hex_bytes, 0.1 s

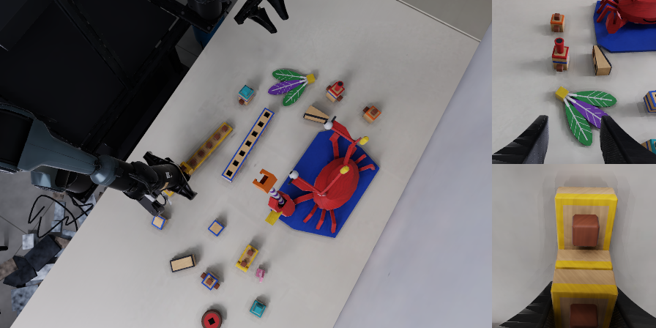R -175 930 174, 21 94 25, -75 -1 66, 31. L 76 760 518, 61 63 -48, -63 1 -78, 41. Camera 964, 0 98 21, 100 0 0

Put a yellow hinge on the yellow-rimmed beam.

80080080080080080092F80080080080080080093E
